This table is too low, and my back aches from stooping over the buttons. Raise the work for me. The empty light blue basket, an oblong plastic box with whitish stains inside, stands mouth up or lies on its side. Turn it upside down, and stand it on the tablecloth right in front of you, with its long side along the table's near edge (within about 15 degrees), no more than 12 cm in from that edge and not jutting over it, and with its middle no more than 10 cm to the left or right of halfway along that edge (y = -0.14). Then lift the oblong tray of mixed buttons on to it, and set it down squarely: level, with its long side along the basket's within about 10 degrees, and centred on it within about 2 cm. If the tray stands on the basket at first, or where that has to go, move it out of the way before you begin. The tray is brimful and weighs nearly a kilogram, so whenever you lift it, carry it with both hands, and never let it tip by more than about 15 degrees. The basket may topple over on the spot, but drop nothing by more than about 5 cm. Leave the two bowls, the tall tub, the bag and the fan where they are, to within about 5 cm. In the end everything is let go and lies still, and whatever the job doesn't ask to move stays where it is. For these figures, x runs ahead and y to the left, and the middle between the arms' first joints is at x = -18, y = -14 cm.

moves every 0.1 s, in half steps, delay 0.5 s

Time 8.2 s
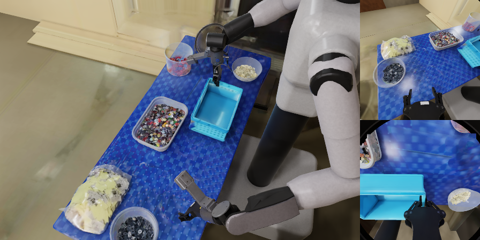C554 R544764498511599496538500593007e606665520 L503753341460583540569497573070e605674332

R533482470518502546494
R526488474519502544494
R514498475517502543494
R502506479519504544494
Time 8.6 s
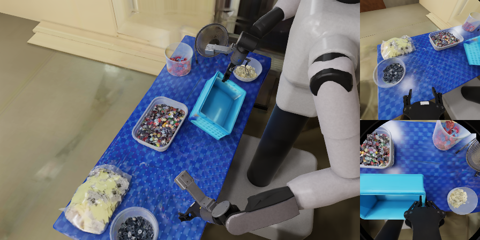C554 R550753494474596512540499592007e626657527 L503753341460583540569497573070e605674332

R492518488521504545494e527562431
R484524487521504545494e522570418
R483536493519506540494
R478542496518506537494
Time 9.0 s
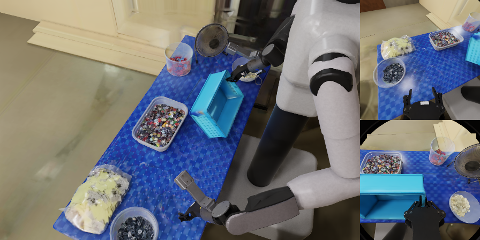C554 R552748491441576527541500591007e636658524 L503753341460583540569497573070e605674332

R479544498515504527494
R481546499510504519494
R489536500505502510494e490530442
R494526498e499518459
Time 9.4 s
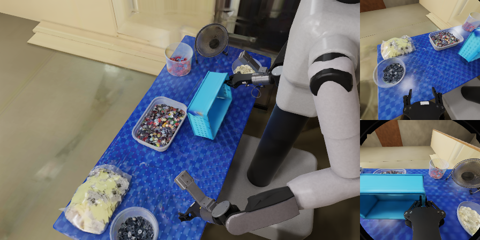C554 R548749489420546538543500590007e639669511 L503753341460583540569497573070e605674332

R504514501
R502504501
hold
hold
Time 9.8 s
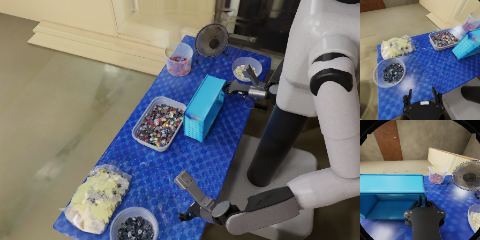C554 R543758488414527543544500590007e635679498 L503753341460583540569497573070e605674332

R503502499501500503514
R503502499501500503514
R502500501500500500511
hold
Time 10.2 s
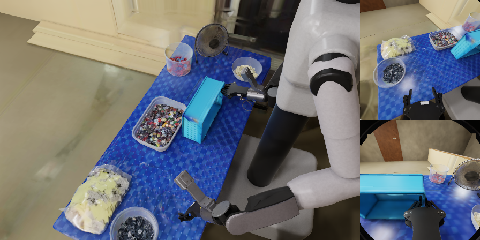C554 R543760488414526543545500589007e635681493 L503753341460583540569497573070e605674332

hold
hold
hold
R500502500491500484500
R500504500484500466500
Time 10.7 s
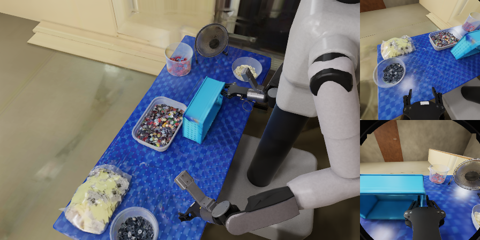C554 R543760488413526543545501589019e635681493 L503753341460583540569497573070e605674332

R496496499478498459500
R496492499475498456500
R500490496475498454500
R498488495475498456500e499472540
R500492496479498461500e497484525
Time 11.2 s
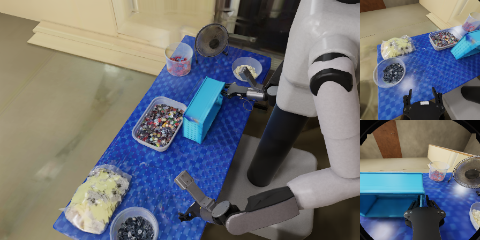C554 R544762489417536543545500589019e636679496 L503753341460583540569497573070e605674332

R501494498483500467500
R498496499490500483481
R488492502498500499481
R498498499500498500491
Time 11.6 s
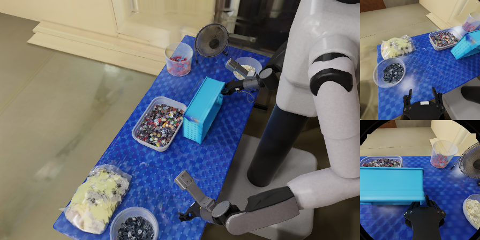C554 R546763488436570532545499589019e638672508 L503753341460583540569497573070e605674332

R498498499500498500494
R498498499500500500494
R498498499500500500494
R500498500
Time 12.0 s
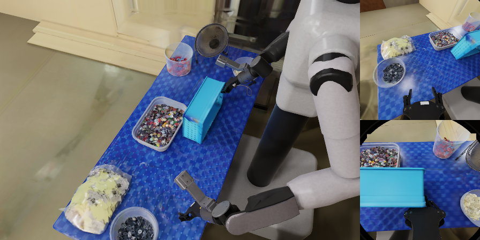C554 R546763487451584524545500589008e636670511 L503753341460583540569497573070e605674332

R500500500
R499500497
R499500497
R507496494505500509494
R514492491508500518494
R530498484511500528494
R535502482516500534494
R540514475518500535494
R537520476518500537494
R531526482518500537494
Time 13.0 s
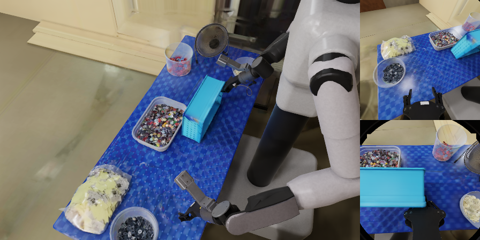C554 R546761487447580527545500589007e637670511 L503753341460583540569497573070e605674332

R527530485520502536494
R518532488519502533494e485544408
R511534487516500530494
R507530494512502524494
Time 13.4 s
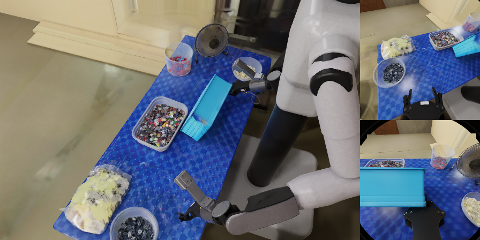C554 R551761484425555537544501590007e642674502 L503753341460583540569497573070e605674332

R501526498509502516494
R496512500505502509494
R497504501
hold
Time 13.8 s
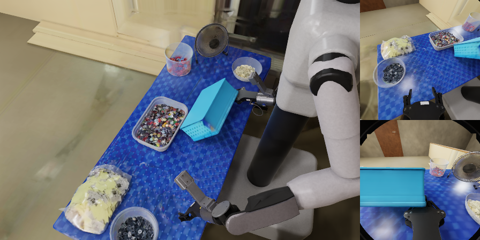C554 R554765482414530542544501590007e641680489 L503753341460583540569497573070e605674332

hold
hold
R499500502500500500518
R499500502500500500518
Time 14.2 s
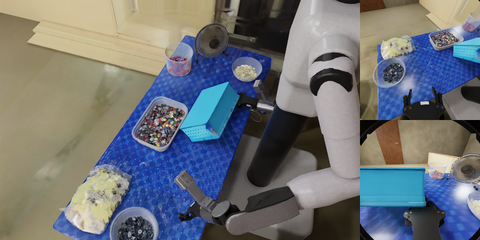C554 R555769481412519544545500589007e634685477 L503753341460583540569497573070e605674332

R500500500500500500514
hold
hold
hold
hold
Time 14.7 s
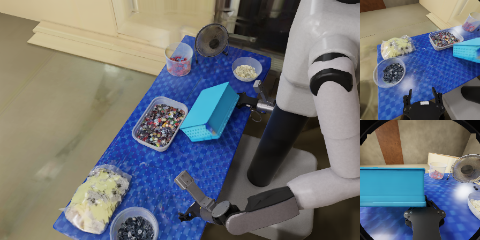C554 R555769481412519544545500589020e633685477 L503753341460583540569497573070e605674332

R513510494496500494500
R527522487493500486500
R544536476489498479500
R552544471487498473500
R555548470484498466500
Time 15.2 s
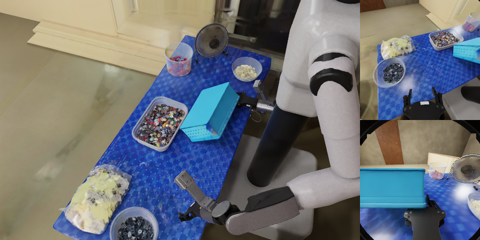C554 R554769481412519544545500589023e634685477 L503753341460583540569497573070e605674332

R555550470481498462500e547480518
R552544471479498461500e545476522
R556542477479502460500
R547528478479500460500
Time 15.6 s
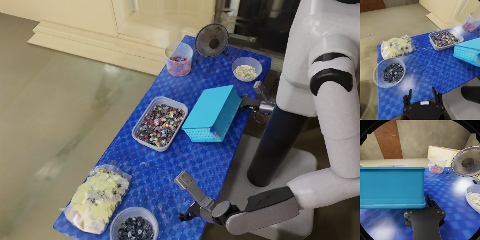C554 R560774479415531543545500589023e638684479 L503753341460583540569497573070e605674332

R539516479478500459500
R526506484479500461500
R515500489481498462500
R509498493482498469500
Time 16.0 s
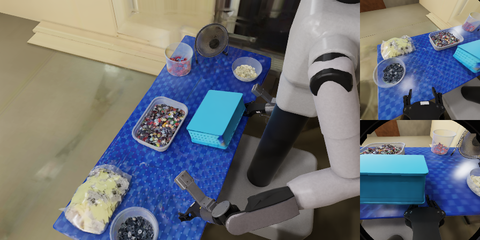C554 R571785473428560536545500589023e645680484 L503753341460583540569497573070e605674332

R500496500487500478500
R499498502494500489500e501498503
R495496502e504500495
R503500497
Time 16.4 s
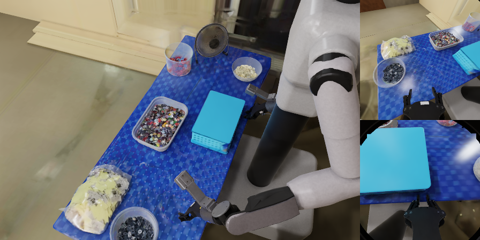C554 R580790468455586523545500589023e649676492 L503753341460583540569497573070e605674332

R503500493
R502500494
R502500494
hold
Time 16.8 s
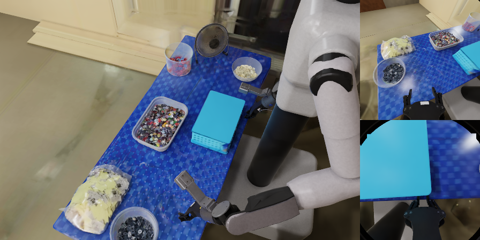C554 R580789469463591519545500589023e649675495 L503753341460583540569497573070e605674332

hold
hold
hold
R505472498
R510442497
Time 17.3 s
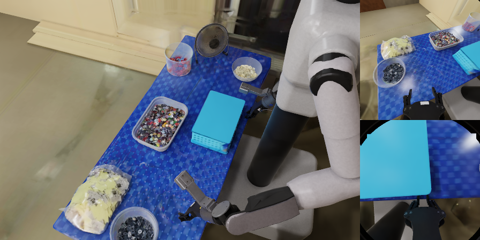C554 R580789469463591518545500589023e649674496 L503753341460583540569497573070e605674332

R516408498 L498502506
R517386496499498504500 L494502510
R490380492492496514500 L475510548505494498500
R466384493487492521500e529440546 L458518584510490497500
R434404504489492522500e511464532 L447520612516490498500
R416426510493494517500 L443520617517488496500
R393450516495498513506 L440520618517486496489
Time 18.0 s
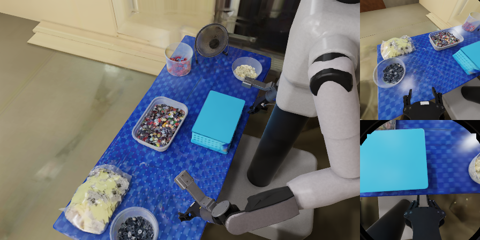C554 R582775467462591518545501589023e653669500 L502753341461583540569498572070e604675333

R374466519496498509506 L440520620517486496489
R364482524497500507509 L443520617515486495484
R361492525497502507506 L444518614514488497490
R362506527497504507508e430562466 L447518606514490497486e449512549
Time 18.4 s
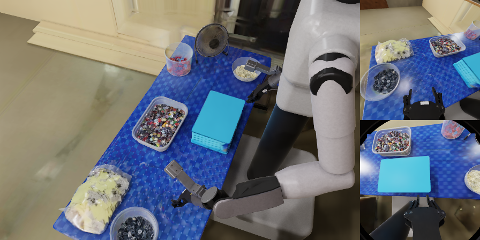C554 R573754466451586509539513591023e657661508 L494757357460581543563491577070e599680341

R362516527496504505505e421558460 L452520599514490497490e448508540
R369530528495504502505 L456520590512490496491
R368534530494506504500 L458520589510492495500
R374542530492506503500 L458518584510492497500
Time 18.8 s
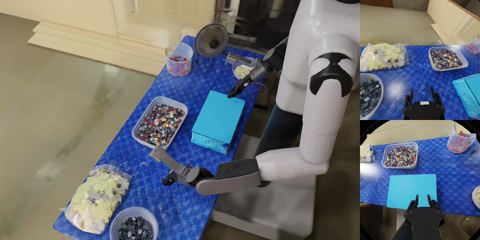C554 R547749469447584504537519591032e646669506 L481762382457577547554480582053e588686355

R378548527490506505500 L460516579510494497500
R390552528490506505500 L466516568509494499500e451494515
R402552526490506503500 L467514556506494500500e455494506
R425542522495504502500 L482518536
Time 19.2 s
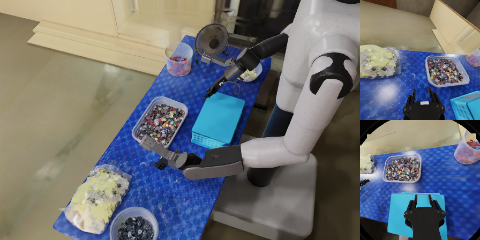C554 R524754473445584502538523589038e632678500 L473766398455575549547473584042e579687363

R441532518497502503500 L483510526501500498500
R470518510e470502484 L492504516
R489504506e492502488 L496500509
hold
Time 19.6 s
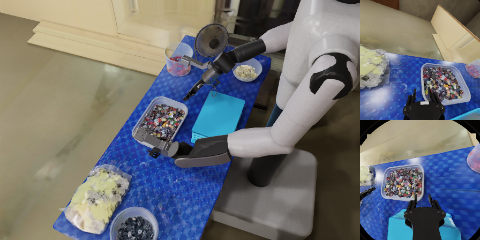C554 R500766477443582496541532585039e612682495 L465770414453572551542467585041e569686370

R503502503
R503502503
R501502503
hold
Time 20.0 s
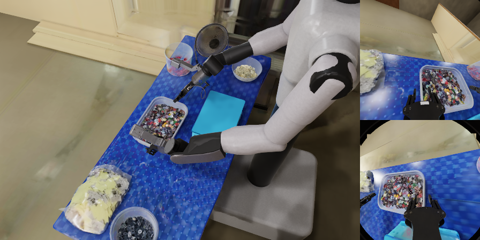C554 R492770479442581495541534585039e603683492 L463771417454572551542466584041e565685372

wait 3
R493514502 L495510507
R487526501 L489522513
R480534496 L484532519500500500495
R474538496 L481538521500500500495
R475532497500502500495 L484532518501500498495e440478504
R478524496500502500495 L485524511e444478501
R487512495499500502462 L489514500497502501464
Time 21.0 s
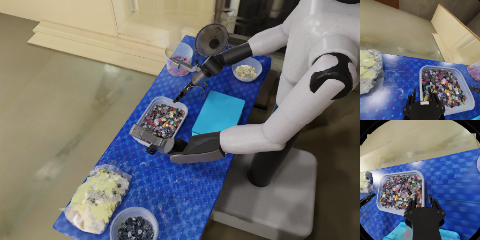C554 R492772480442581496541534585039e601683491 L462773418454572552542466584041e563685373

R494502498500498500464 L495504496498502499465
R498498499500500500478 L498502493498500499478
R496498499500500500493 L500500496500500500495
R496498499499500502493 L499500497500500500495
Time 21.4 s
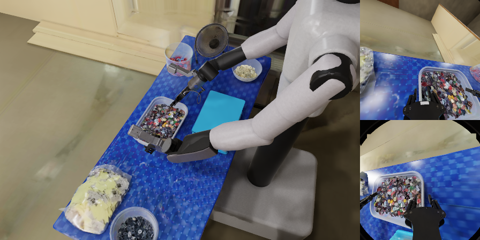C554 R488779480442581496542534584037e594682488 L460779423454571552541465584036e553682375

R496498499499500502493 L499500497500500500495
R498486499 L499488497
R498476499 L499478497
R495470502 L496472499
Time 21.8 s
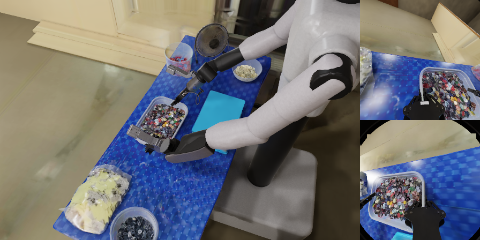C554 R487781479442581496541534584008e592681487 L459780423454572552542466584006e551680375

R492470503 L496472500
R494480504 L497482501
R494490504 L497492503
R495494502 L497496503
R495494502 L497496501
R495494502 L497496501
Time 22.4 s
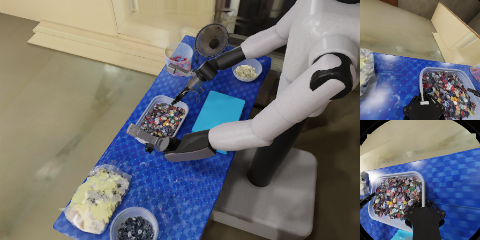C554 R487777479442582495541534585008e594682488 L459777422455572552542466584006e554682374

R495494502 L495496502
R495494502 L497498501
R497496503 L497498501
R497496501
R497496501
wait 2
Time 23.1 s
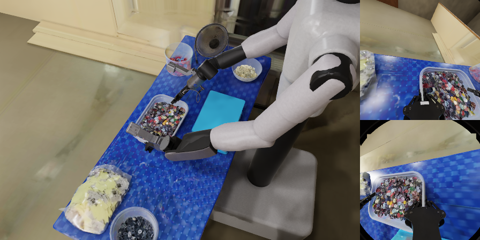C554 R487776479442581496541534584008e595682488 L459776422454572552542466584006e555682374

hold
R502480501 L503482499
R504462501 L506462500
R517440507 L519440505
R532428511 L536428508
R550424515 L553424512e583518475
R561426515500498500492 L565426515499498502495e583512470
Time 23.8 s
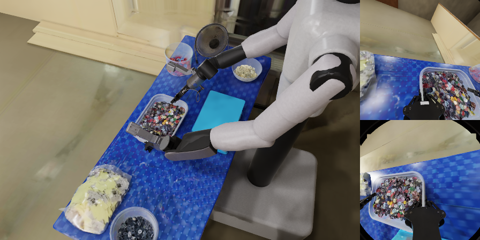C554 R487775479442581496541534584008e596682489 L459775423454572552542466584006e556683374

R574440514 L579440512
R581448513 L586448510
R591464508501496498492 L597464506501498498495
R594474507e594482511 L602474504e590490467
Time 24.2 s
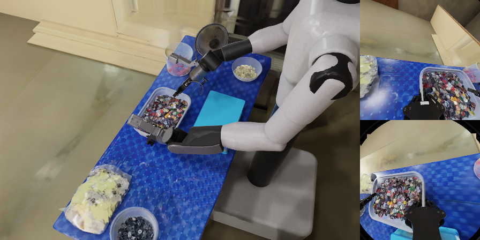C554 R491762480442581496541534584008e605682494 L463762424454572552541465584006e568686372

R602488504e597476506 L607486501e585484454
R604496498 L608494498
R605506496 L609502496
R605510496500498500492 L607508495501498498495
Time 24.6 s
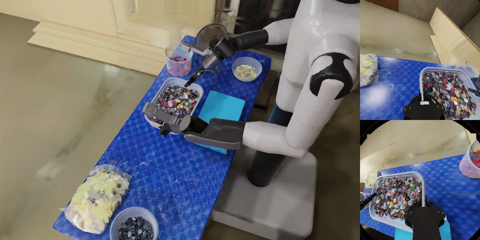C554 R505749483442581495540535585008e621680500 L478749426453572551541466585006e585687368

R605518494 L609518496e568464447
R605524494 L608524493e555462436
R592532491 L594528492
R576534493500498496492 L578532494
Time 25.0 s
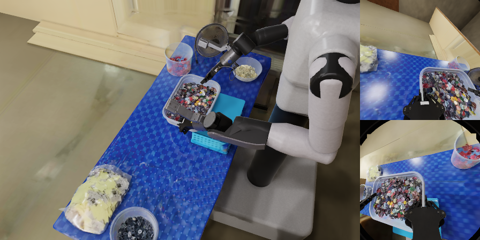C554 R524746483442581494539535585008e639675503 L498746426452572551540466585006e602683361

R553532495 L553530497
R538534496e518494488 L539532498e496494466
R522528498e510502485 L522526498e482500465
R516526498 L515522500
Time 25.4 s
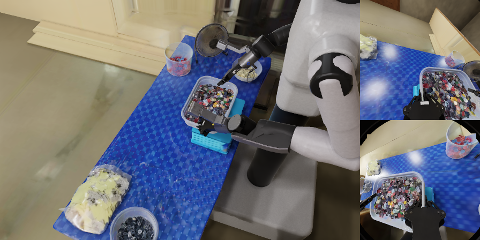C554 R543748482441580494539535585008e653665506 L517749425451571551538465586006e615677353

R506514500 L506510502
R504508500 L504504501
R503504499
R503504499
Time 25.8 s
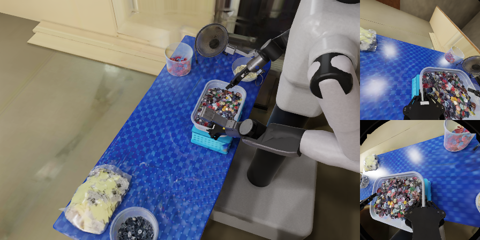C554 R552754482442581493538534586008e658661506 L526754424452572550538465586006e619674349

R503504499
R503504499
hold
hold
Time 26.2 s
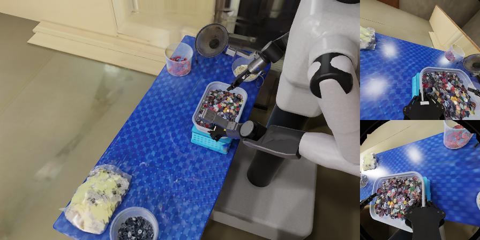C554 R553756482442581493538535586008e659662505 L527756424452572550538466586006e617674347

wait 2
R500500500500498500524 L502500501500500500527
R500500500500498500524 L502500501500500500527
R501500498500500500519 L500500500500500500520
L501502498498498499505
R504502500
R504502500
hold
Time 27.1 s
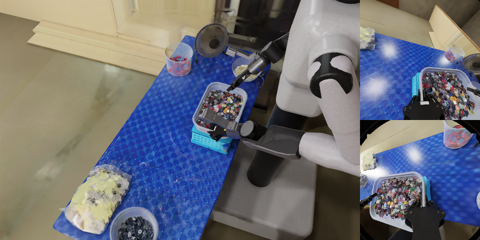C554 R553756482442581493538535586027e659662505 L528756424452572551539465586027e617674347

R514482501 L513484490
R527462502 L521468478
R539444505500500500513 L531450465500500500513
R545434505500500500513 L537440456500500500513e531450443
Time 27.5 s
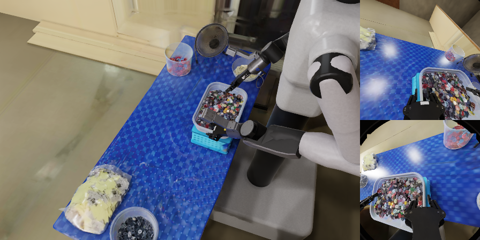C554 R553756482442581493538535586031e659662505 L527756424452572550538466586031e618674347

R541444505501498498534 L532450463498500499534e524456449
R533458502501498498528 L526462474497502501528
R518478503501500498517 L516480487500500500517
R509494499 L505496493
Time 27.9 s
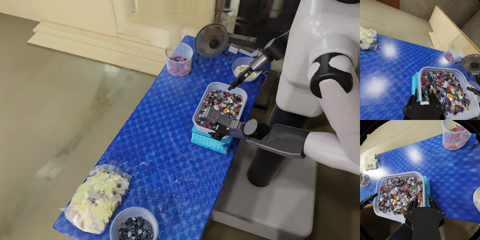C554 R557749482442581493538535585036e662656507 L531750421452572550538465586036e621670343

L499500497
L497500497
L497500497
hold
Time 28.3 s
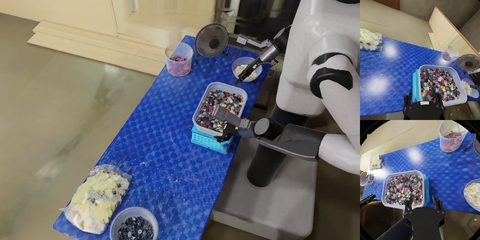C554 R563740483442581493538535586068e666646511 L536742416452572550538466586068e625663337

hold
hold
hold
hold
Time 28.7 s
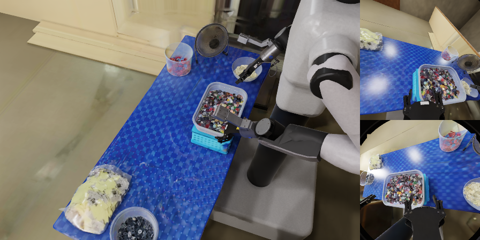C554 R563740483442581493538534586069e666645512 L536742416452572550538465586069e626662336

hold
hold
hold
hold
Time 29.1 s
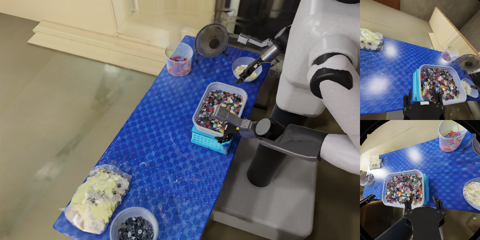C554 R563740483442581493538534586069e666645512 L536742415452572550538466586069e626662336

hold
hold
hold
hold
